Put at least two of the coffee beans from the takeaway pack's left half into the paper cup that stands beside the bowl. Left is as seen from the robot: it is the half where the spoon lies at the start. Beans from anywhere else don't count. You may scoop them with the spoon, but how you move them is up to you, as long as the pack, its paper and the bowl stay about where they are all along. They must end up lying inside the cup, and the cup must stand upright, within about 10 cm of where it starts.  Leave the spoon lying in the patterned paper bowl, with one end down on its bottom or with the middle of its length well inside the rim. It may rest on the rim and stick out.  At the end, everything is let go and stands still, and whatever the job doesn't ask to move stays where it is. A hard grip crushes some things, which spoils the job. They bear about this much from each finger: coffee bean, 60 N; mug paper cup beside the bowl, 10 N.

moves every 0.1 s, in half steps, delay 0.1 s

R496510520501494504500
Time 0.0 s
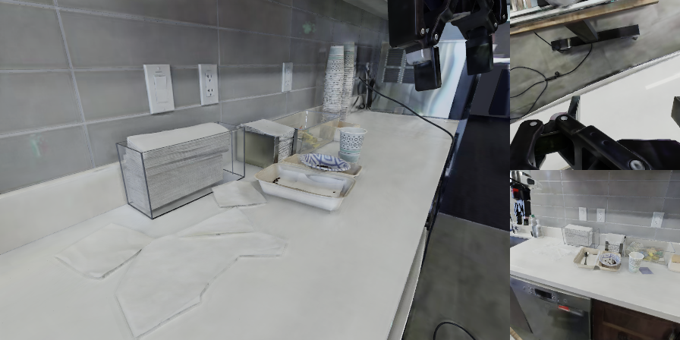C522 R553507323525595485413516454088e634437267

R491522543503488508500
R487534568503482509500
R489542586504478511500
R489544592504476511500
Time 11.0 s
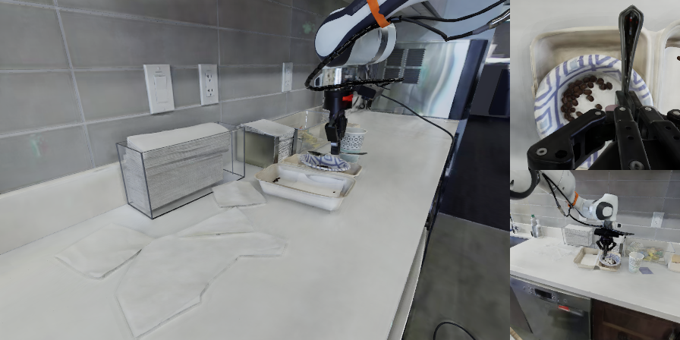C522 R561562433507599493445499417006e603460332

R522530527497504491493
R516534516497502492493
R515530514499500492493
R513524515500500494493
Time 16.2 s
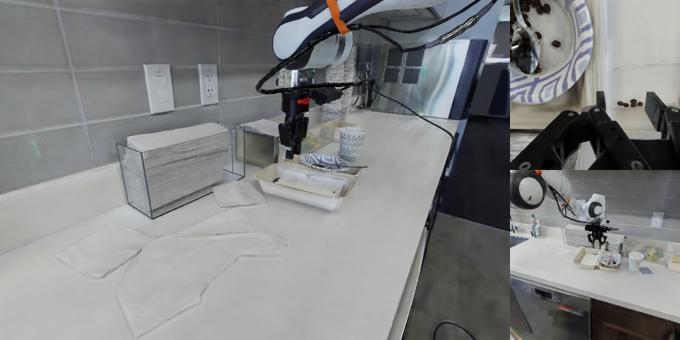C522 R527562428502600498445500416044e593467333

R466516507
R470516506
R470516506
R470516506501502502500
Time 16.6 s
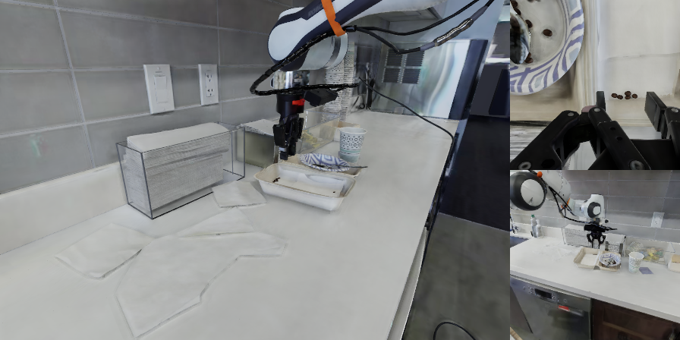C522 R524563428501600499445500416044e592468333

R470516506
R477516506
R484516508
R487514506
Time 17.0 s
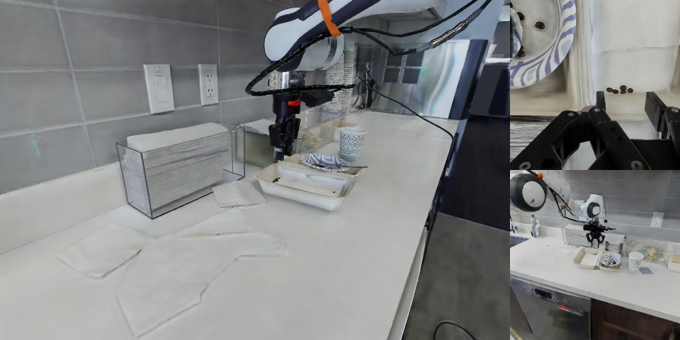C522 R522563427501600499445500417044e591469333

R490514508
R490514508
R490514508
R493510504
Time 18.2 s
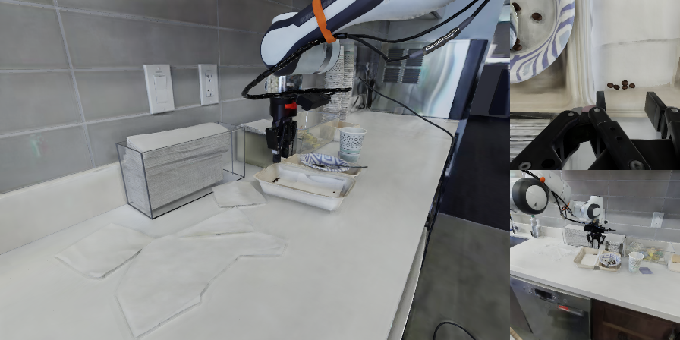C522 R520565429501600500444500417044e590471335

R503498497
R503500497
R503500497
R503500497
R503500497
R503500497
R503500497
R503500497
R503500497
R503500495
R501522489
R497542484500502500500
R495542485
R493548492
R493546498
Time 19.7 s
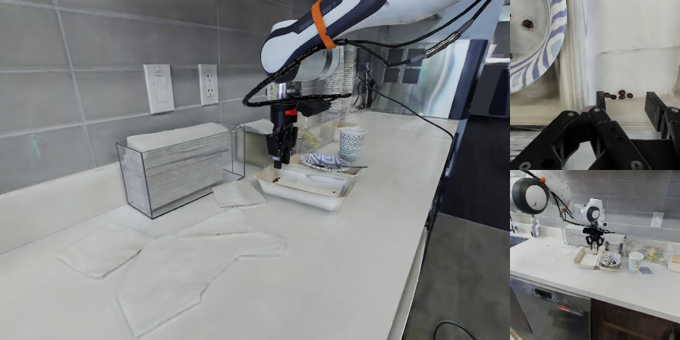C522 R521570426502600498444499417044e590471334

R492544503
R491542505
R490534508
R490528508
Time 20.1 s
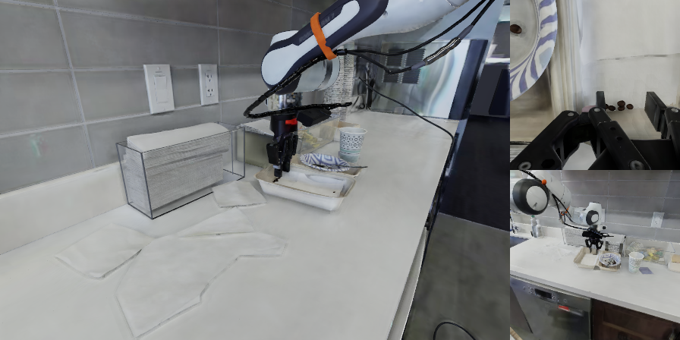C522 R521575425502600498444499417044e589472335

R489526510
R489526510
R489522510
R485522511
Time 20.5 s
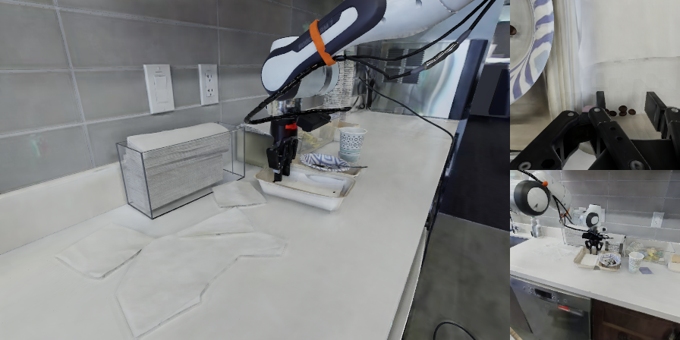C522 R521578425502600498444499417044e589472335

R480520515
R480516515
R480512515
R482510516
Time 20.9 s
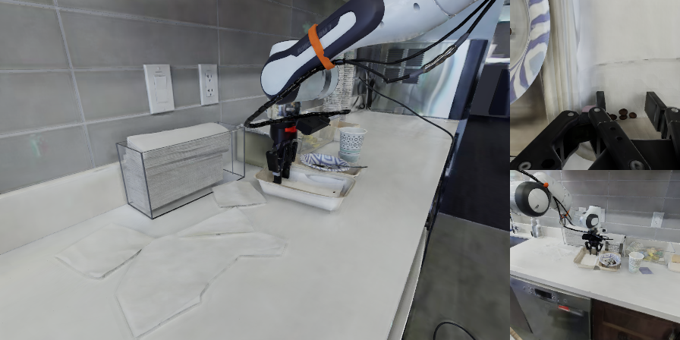C522 R521580424502600498444499417044e588473335

R482508516505502503500
R486508515
R489506510
R494504506
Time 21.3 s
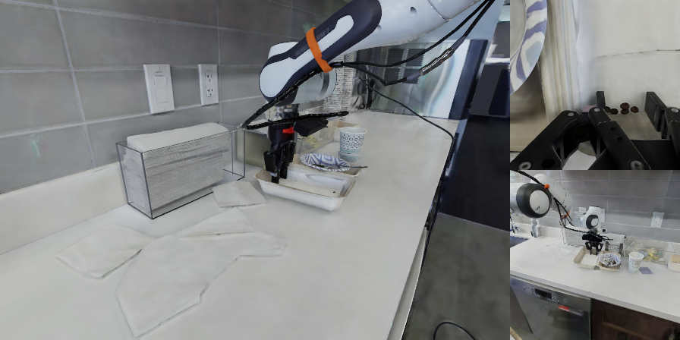C522 R519580426501600499444500417044e588474336

R499500504
hold
hold
R504498499
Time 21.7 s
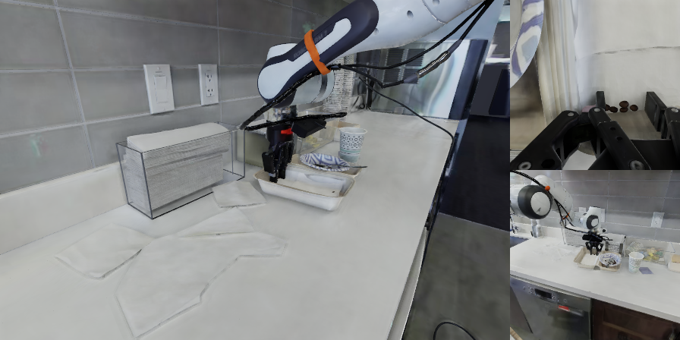C522 R518581427500600500443500418044e587475336

R504498499
R504498499
R504498499
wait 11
R499498498
R498498501
R498500501500500500460
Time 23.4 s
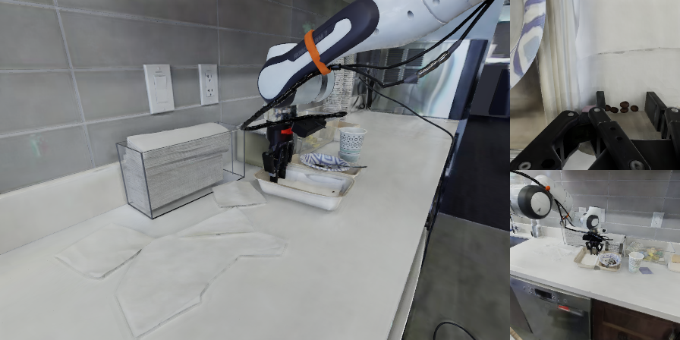C522 R519581427501600500444500417044e587475336

R500500500500500500460
R500500500500500500460
R500500500500500500469
R500500500500500500478
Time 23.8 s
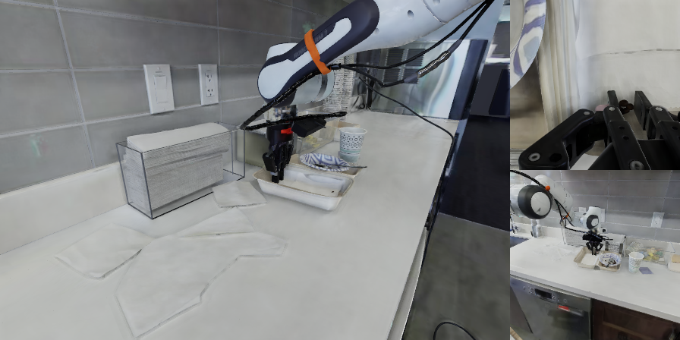C522 R518580427500600500444500417013e587475336

R500500500500500500486
R500500500500500500487
R500500500500500500487
hold
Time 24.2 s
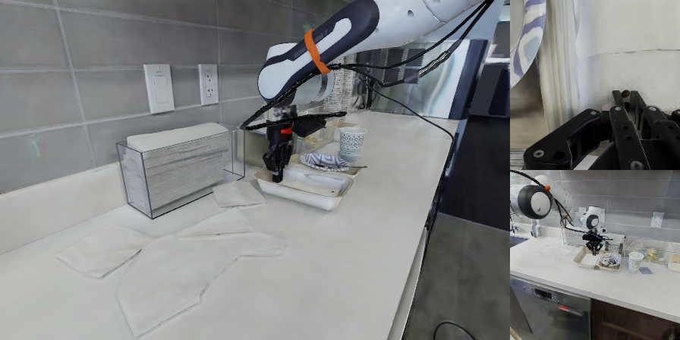C522 R518580427500600500444500417013e588475336

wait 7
R502476499
R504450499
R507406496
R511372494
R526352502
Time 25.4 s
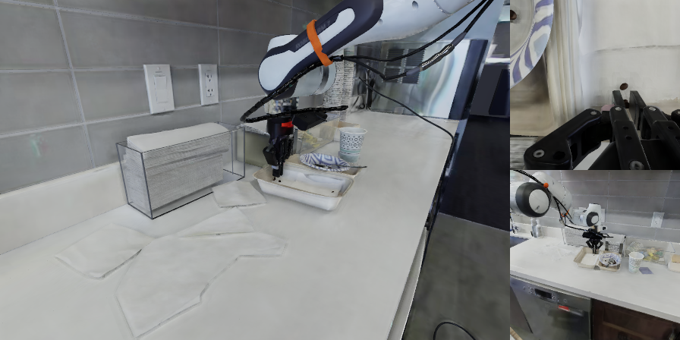C522 R519571427500600501443501418013e589472335

R539346510
R557380525497506499490
R569416536498508501490
R573446543498512501490
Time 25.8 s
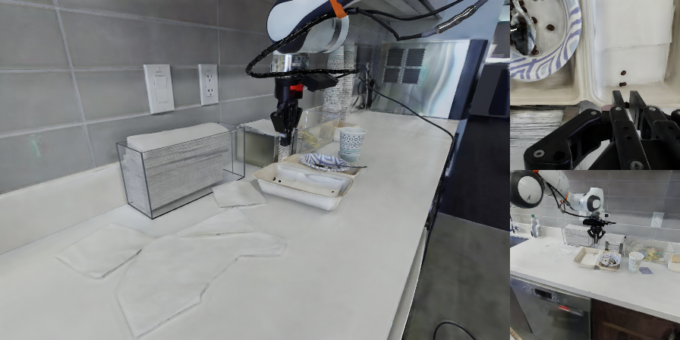C522 R526550430500600502440501420012e594465332

R553474533498508501490
R552488535498508501490
R553496537500510500490
R564498546501512502490
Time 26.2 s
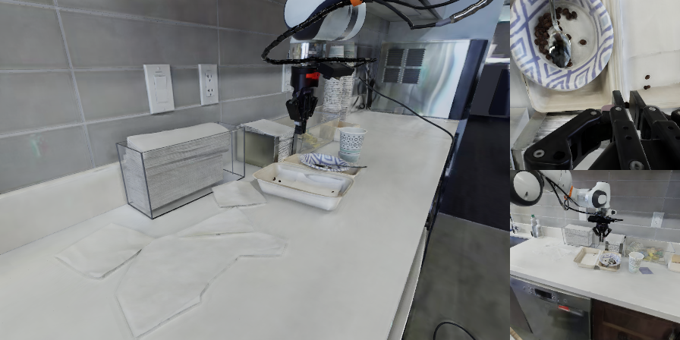C522 R536547436500600502435502424012e598463333

R551498538499508503490
R552498542499510503490
R553500545499510504490
R560502552501512504490
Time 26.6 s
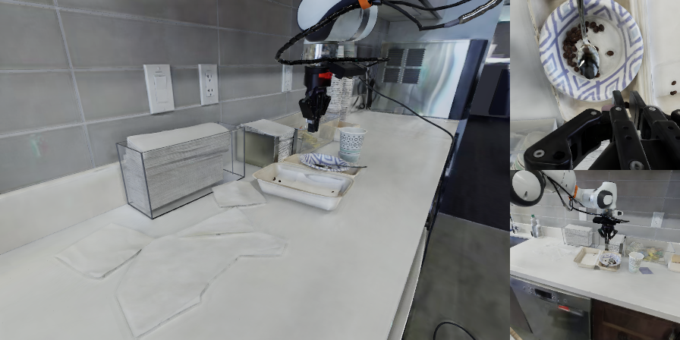C522 R546547442501600503430503428012e601463335

R542504543499508504490
R544506549502508506490
R545508552502510506490
R553510562502510506490
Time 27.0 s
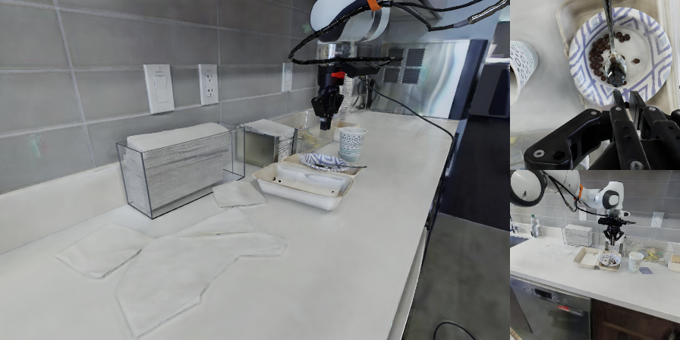C522 R556547447502600503426503433012e604464336

R539510554502508506490
R541512560502508506490
R544512563502508506490
R553512569502510506490
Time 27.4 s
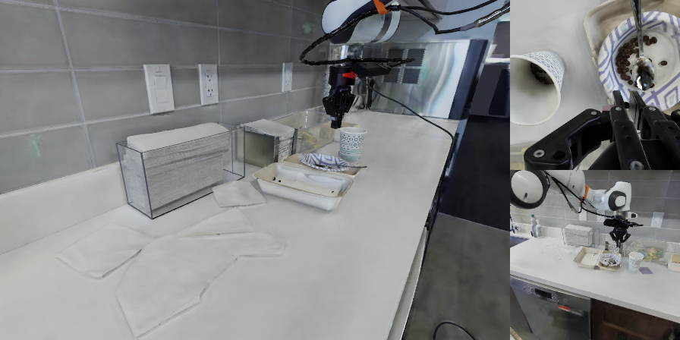C522 R566547454501600504422504438012e606465339

R539512559502506506490
R543512557502506506490
R537512555502506506490
R537510553502506506490
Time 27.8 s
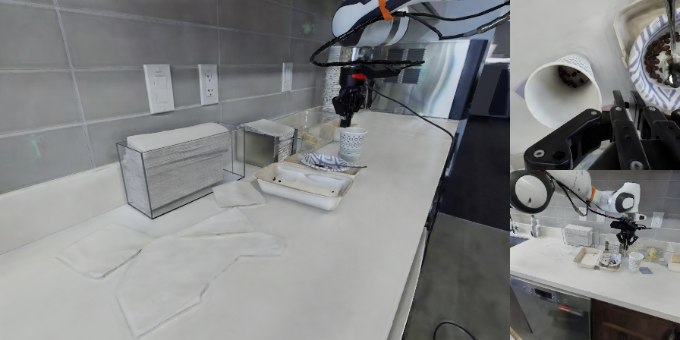C522 R575548461501600505418504443012e609468342

R534510550501504504490
R523510543499502504490
R517508537
R511508532499500504490
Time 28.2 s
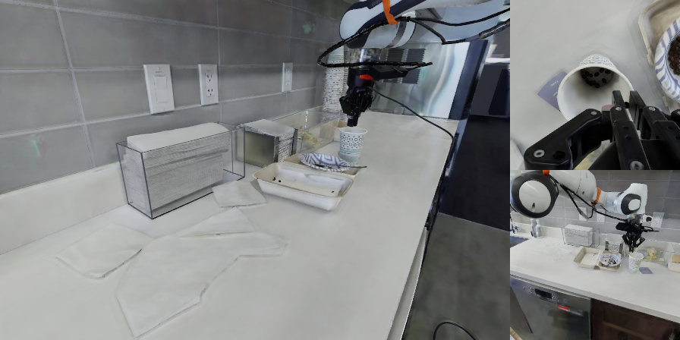C522 R582548466500600506415504447012e611470345

R508508529
R506508525
R504508524499498503490
R503508522
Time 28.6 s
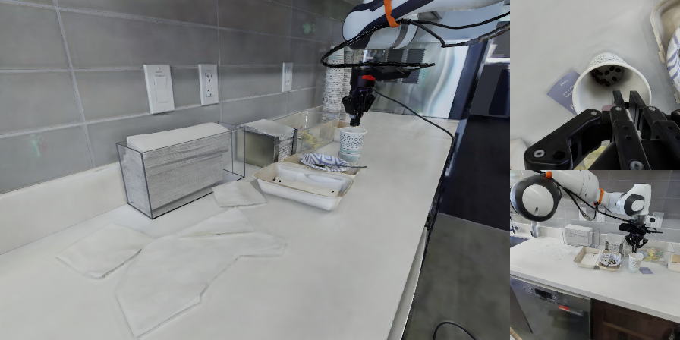C522 R585548468500600507414504449012e612472346

R505508521499498504490
R503508520
R499506517
R494506515
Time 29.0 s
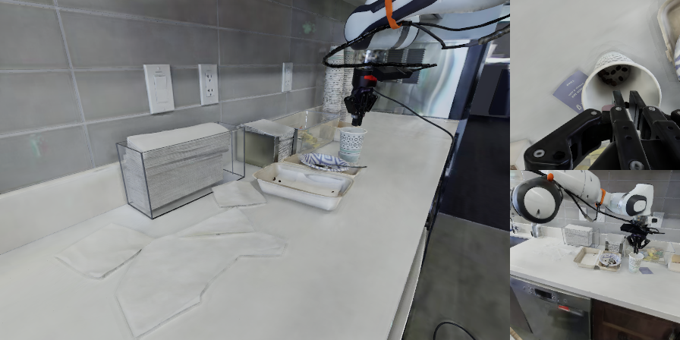C522 R587549470500600507413504450012e612474347

R489506512
R489506510499496503490
R489506510499496503490
R491506510
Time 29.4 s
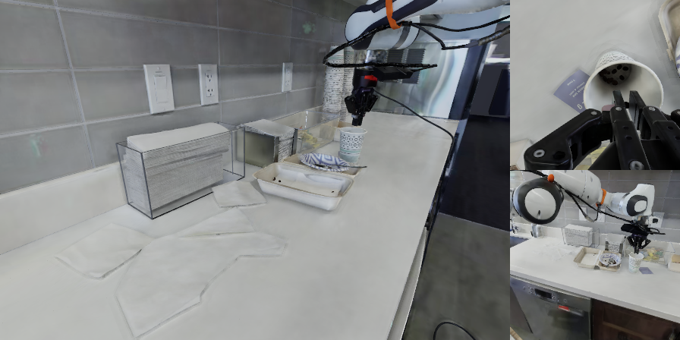C522 R586549470499600507414502450012e612475348

R492502509
R496500506
R497496503
hold
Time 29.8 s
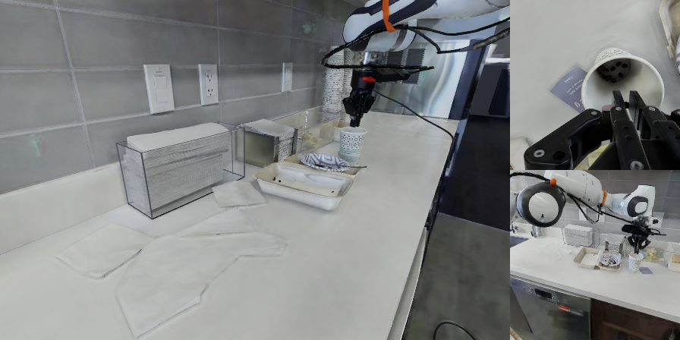C522 R585550471499600507414502448012e611477349

R502496499
R503500497
R503502497
R503502497
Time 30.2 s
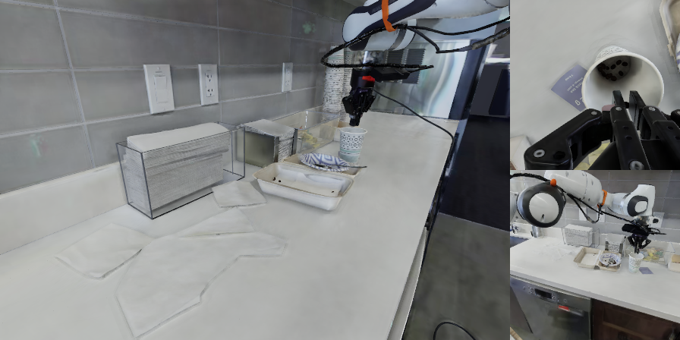C522 R585549472499600507414503449012e611477349

R501502497
R501502496
R501502496
R501502496
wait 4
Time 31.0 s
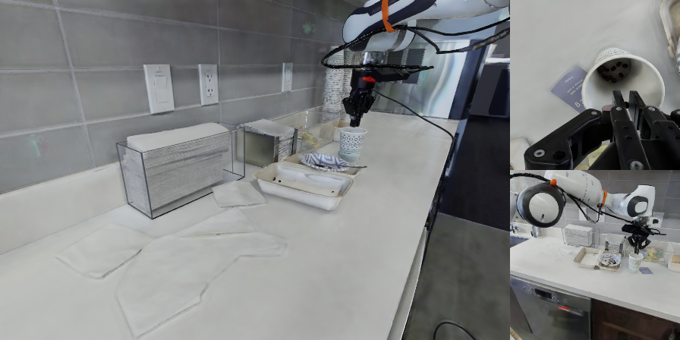C522 R585550471499600506414502449012e611477349

R500496500
R500496500
R500496500
R500512500
R498528501
R498540501
R497544499
R494542500
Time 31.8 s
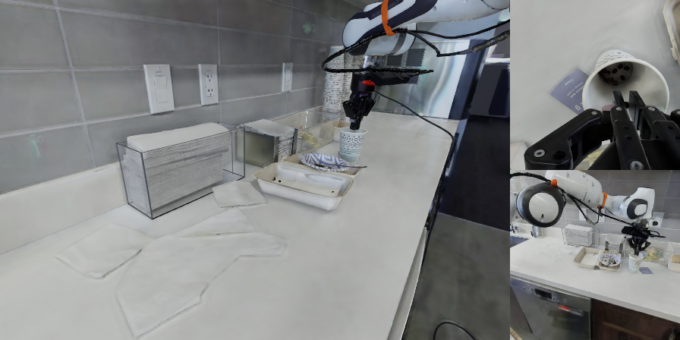C522 R586554471499600507414503449012e611477349

R492534503
R492528503
R491524505
R491524505
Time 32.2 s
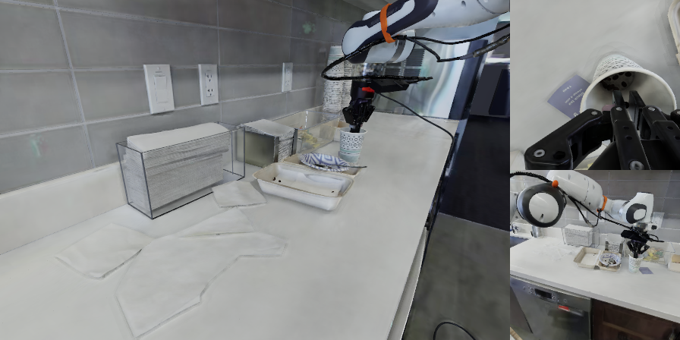C522 R586558470499600506414502449011e611477349

R492526507
R492528507
R492524507
R491518510
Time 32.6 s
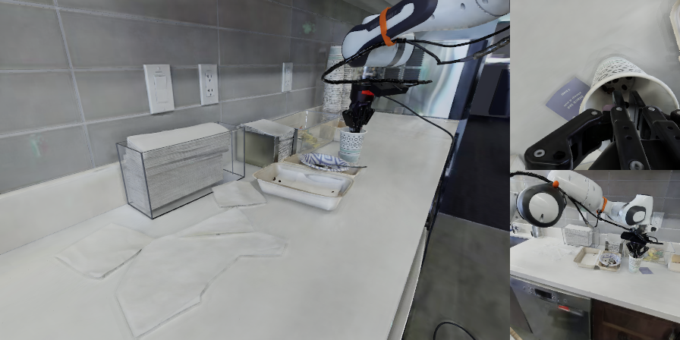C522 R586560470499600506414502449011e611477349

R491514510
R491512510
R491512510
R491512510500498500514
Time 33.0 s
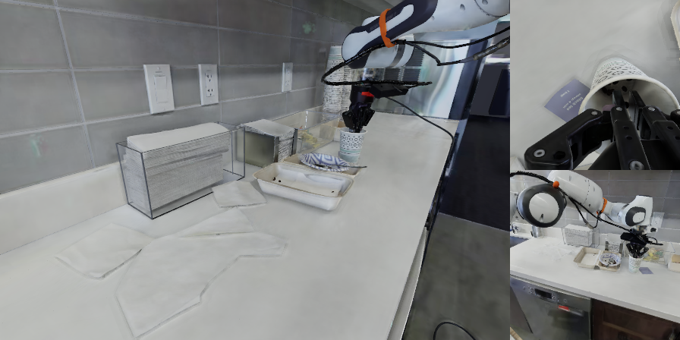C522 R586560470499600506414502449011e611477349

R492510509500498500510
R495506510500498500510
R498502511
R499498509
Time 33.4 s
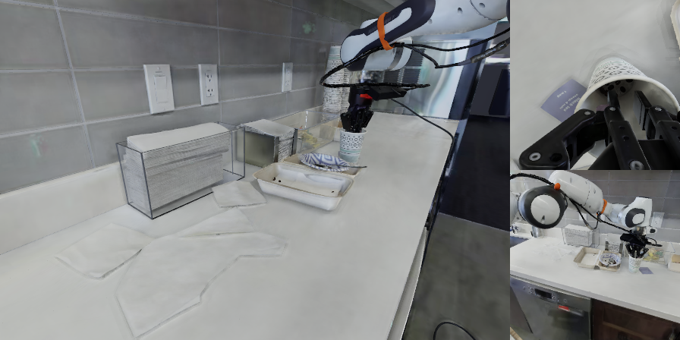C522 R585562471499600506414502449021e611478350

R499498504
hold
R503498497
R503498497
